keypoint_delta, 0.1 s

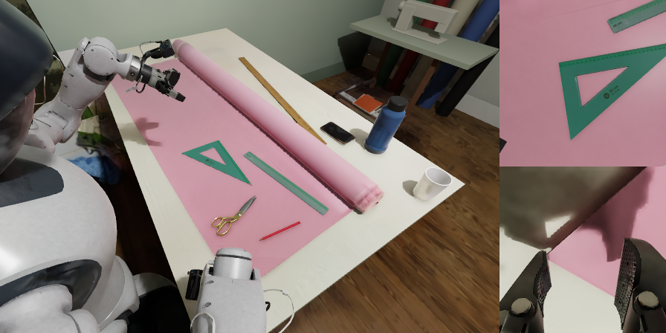R -30 721 210, 1 97 24, 7 -24 97, 46. L -232 436 753, 77 58 26, 34 -3 -94, 121. Camera 748, 0 74 67, 100 0 0

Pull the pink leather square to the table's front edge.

R501496503500498509499498500
